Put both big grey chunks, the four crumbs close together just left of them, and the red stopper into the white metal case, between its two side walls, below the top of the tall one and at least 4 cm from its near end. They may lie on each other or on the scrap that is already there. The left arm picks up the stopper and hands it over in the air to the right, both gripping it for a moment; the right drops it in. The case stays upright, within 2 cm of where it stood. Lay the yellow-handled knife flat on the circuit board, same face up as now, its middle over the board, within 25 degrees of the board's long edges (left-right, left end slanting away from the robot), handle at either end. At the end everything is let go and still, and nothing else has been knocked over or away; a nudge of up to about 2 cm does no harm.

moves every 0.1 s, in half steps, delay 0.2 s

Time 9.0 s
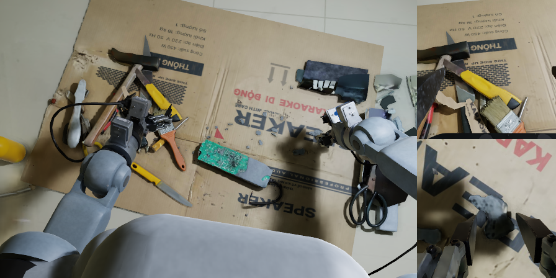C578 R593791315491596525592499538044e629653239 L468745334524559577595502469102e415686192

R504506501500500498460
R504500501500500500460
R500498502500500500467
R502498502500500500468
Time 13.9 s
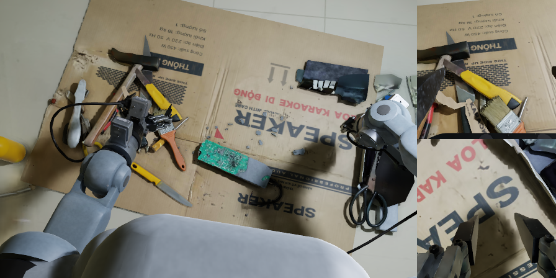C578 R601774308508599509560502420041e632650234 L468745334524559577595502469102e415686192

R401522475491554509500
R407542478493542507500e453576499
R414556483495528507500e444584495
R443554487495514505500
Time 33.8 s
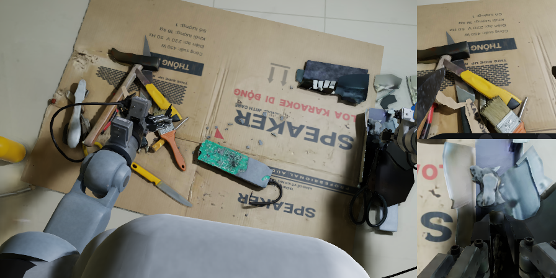C578 R635781311505596526599499484017e636647225 L468745334524559577595502469102e415686192

R500506500500500500509e500494512
R500498502500498500508
R499496504
R501498504
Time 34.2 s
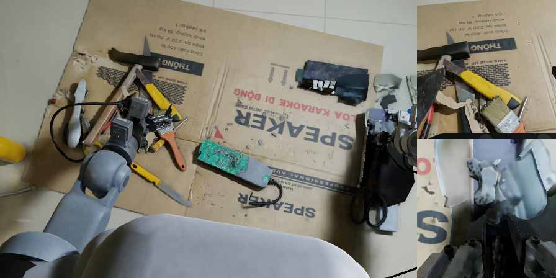C578 R635785310505597525599499484024e635648227 L468745334524559577595502469102e415686192

R501498504
hold
hold
hold
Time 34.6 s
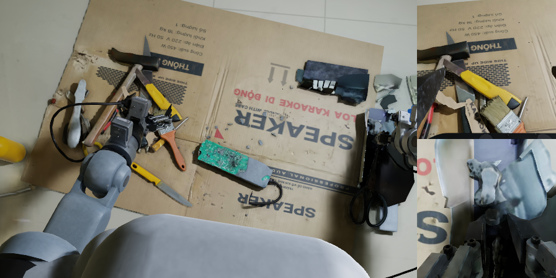C578 R635785311505597526599499484025e635648227 L468745334524559577595502469102e415686192

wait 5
R500482498
R500464498
R486434502
R466416503
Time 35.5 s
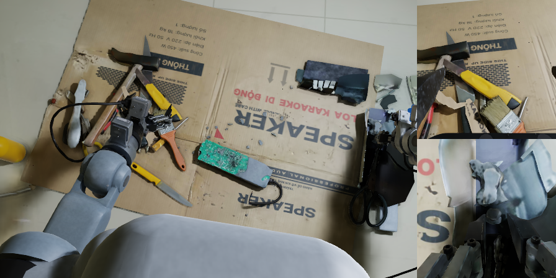C578 R635782310505597525599499484025e636645226 L468745334524559577595502469102e415686192

R418436505502496502500
R381466503502492502500
R356496499501488504500
R358508497500484502500
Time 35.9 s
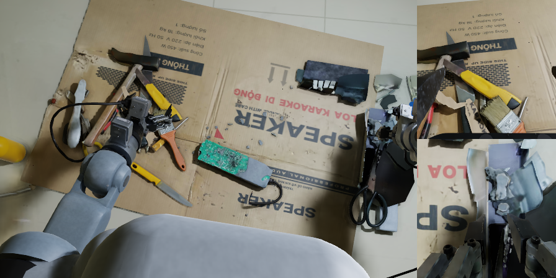C578 R623770310506596526599498486025e638642223 L468745334524559577595502469102e415686192

R361514494498484502500
R363514492498484502500
R365514493500482502500
R365514491500482502500e475534545
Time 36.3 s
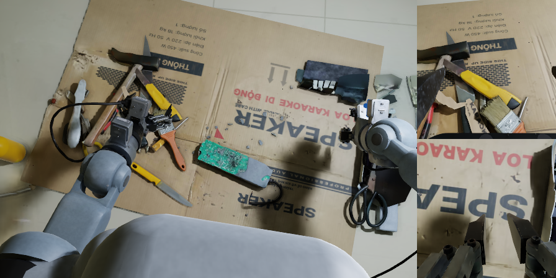C578 R597772310503597526600498496025e635647228 L468745334524559577595502469102e415686192

R367516491498484502500e470536549
R368512495500484500500
R370516497500484500500
R369524493500486502500
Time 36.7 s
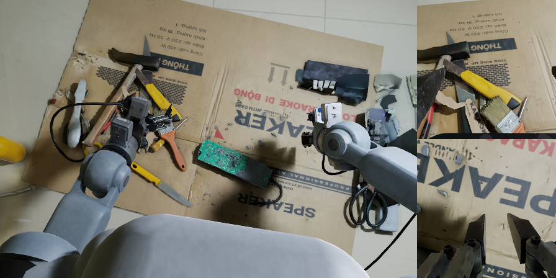C578 R571774310500597526600498508025e629656237 L468745334524559577595502469102e415686192

R394544495498492502500
R418560497498496500500
R455556499
R475544496e472516527
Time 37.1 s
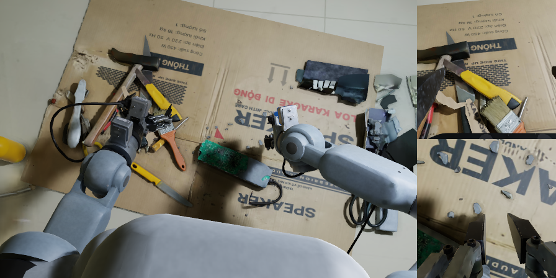C578 R549780310496597526599500515025e620664245 L468745334524559577595502469102e415686192

R496524499e489500518
R500508500
R504502501
R502502500
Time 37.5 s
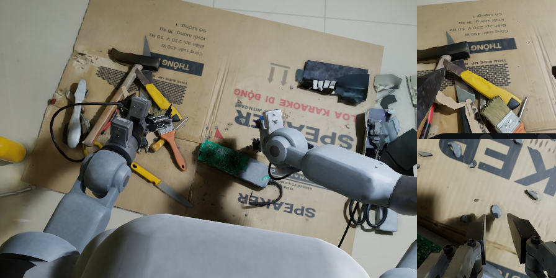C578 R544787309497597525599499515025e614668249 L468745334524559577595502469102e415686192

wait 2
R500512502
R500524502
R500528500
R501528496
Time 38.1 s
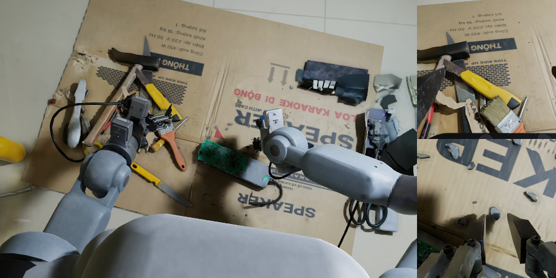C578 R545788310497597526599499515025e614669249 L468745334524559577595502469102e415686192

R500522498
R500516498e494498511
R500508498500500500482e498494511
R502502500500500500482
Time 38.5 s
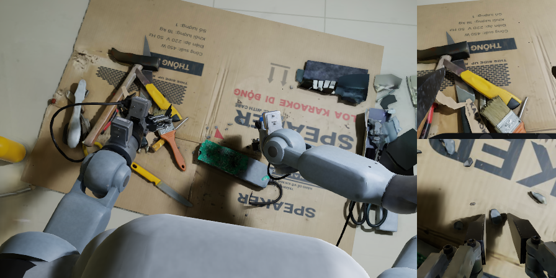C578 R544793310497597525599499515025e612670250 L468745334524559577595502469102e415686192

R502502498500500500487
hold
hold
hold
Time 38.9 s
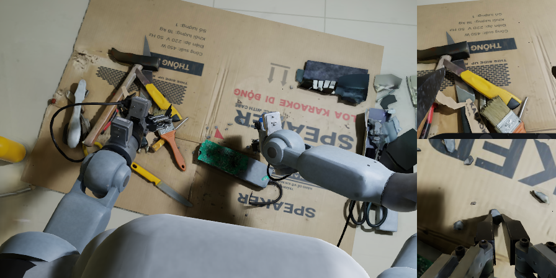C578 R544793310497597526599499515011e612669251 L468745334524559577595502469102e415686192

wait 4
R502482500500500500490
R504464499
R521436503
R537416506
R579428510
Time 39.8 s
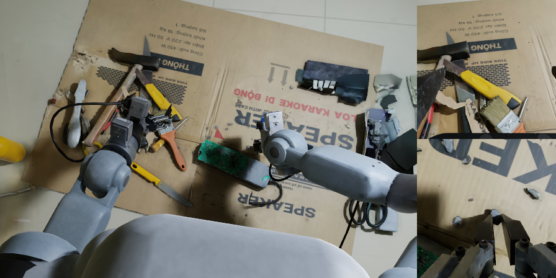C578 R546788309497597525599499515011e616666249 L468745334524559577595502469102e415686192

R603446508502502500490
R626466504502506498490
R625474506500506500490
R627478506500506500490
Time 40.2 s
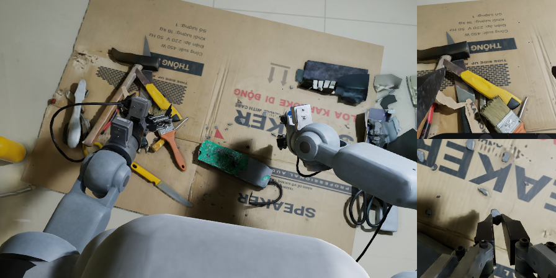C578 R563777309497597526599499514011e626656243 L468745334524559577595502469102e415686192

R631478509502506500490
R633480507502506498490
R635480507500508498490
R634480505500508498490
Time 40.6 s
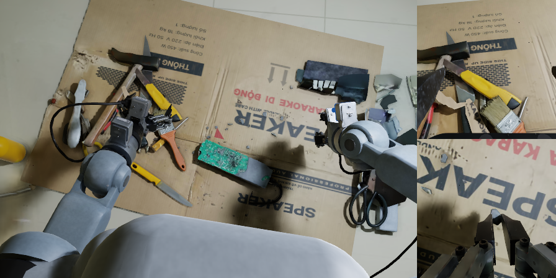C578 R588773310498597526599500510011e635645234 L468745334524559577595502469102e415686192

R637480506500506498490
R634484505500506498490
R636488504
R616522502
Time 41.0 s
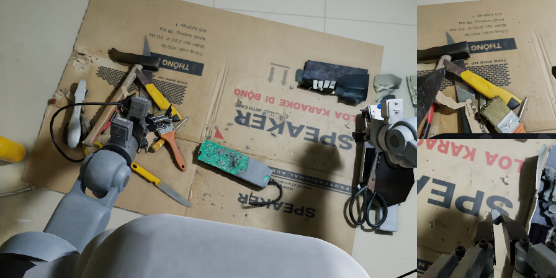C578 R613770310498597526600500507011e639638227 L468745334524559577595502469102e415686192

R598554502
R551568500
R526562496
R506546497
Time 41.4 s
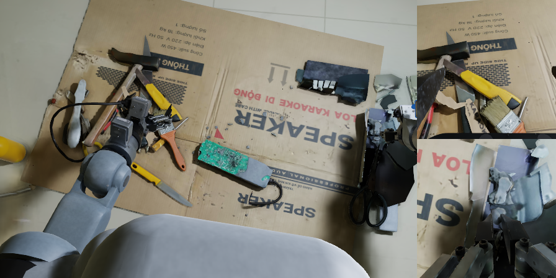C578 R635777311500597526600499505011e638638228 L468745334524559577595502469102e415686192

R502534498
R500518500500500500514
R498508500500500500509
R498502500500500500508e499494508
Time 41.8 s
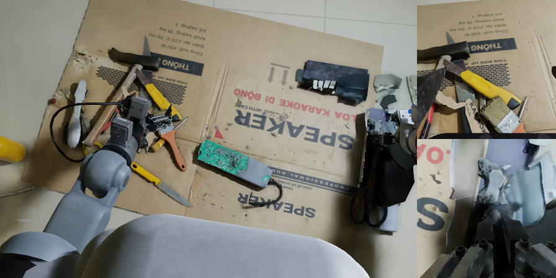C578 R636783311500597526600499505011e636642231 L468745334524559577595502469102e415686192

Re499494508
R499498504
R499498506
R497498505
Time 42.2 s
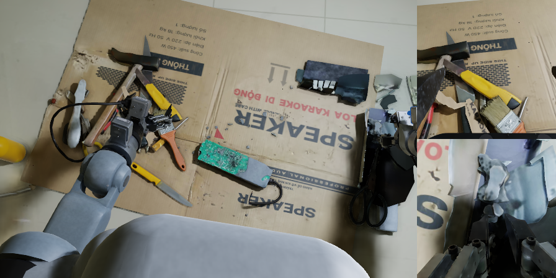C578 R636784310500597526600499505019e636642232 L468745334524559577595502469102e415686192

R497500505
R497500505
R497498505
R499498504
R499498504
R499500504
R499500504
R497500505
R494500503
R496498503
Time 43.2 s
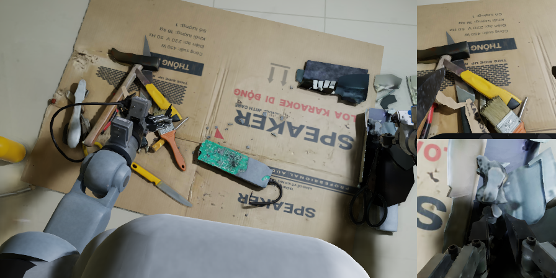C578 R636784310500597526600499505019e636642232 L468745334524559577595502469102e415686192

R496498503
R496500503
R499500504
R499498504
R498498502
R496500503
R496500503
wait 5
R498482502
R498464502
R481434505
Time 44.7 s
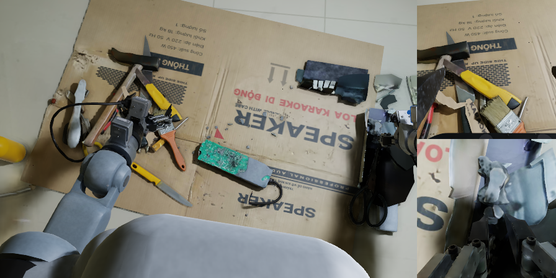C578 R635784310500597526600499505019e637641232 L468745334524559577595502469102e415686192

R461416506
R409440513500482502500
R377474514500466502500
R358502509498452500500
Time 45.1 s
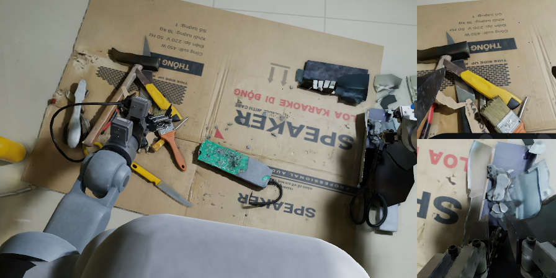C578 R631772311500597525600498506019e639636228 L468745334524559577595502469102e415686192

R363512506496444499500
R365514506496440499500
R369514507496440499500
R369514505496442499500
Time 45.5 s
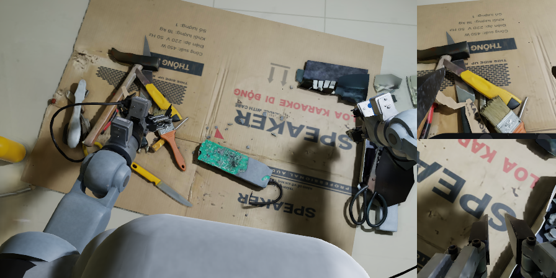C578 R604772313493597523592498540019e637638235 L468745334524559577595502469102e415686192

R369514507496442499500
R373518506496444499500
R378524508498446498500e443508596
R400542508498464498500e439518585
